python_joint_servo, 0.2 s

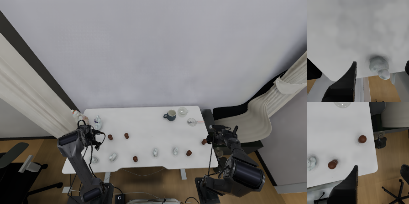R joints -28 83 -40 0 35 -17, 250 -430 232, 24 -14 -96, -17 -98 10, 80. L joints 23 126 -69 14 45 28, 298 462 88, -20 10 -97, -29 -96 -4, 90. Camera -54 11 1057, 63 -3 -78, -5 -100 1
right.servo_j([-0.492, 1.451, -0.701, -0.003, 0.606, -0.300])
right.gripper.move(0.080)
left.servo_j([0.409, 2.207, -1.202, 0.251, 0.794, 0.484])
left.gripper.move(0.090)

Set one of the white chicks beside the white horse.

left.servo_j([0.394, 2.196, -1.124, 0.309, 0.781, 0.489])
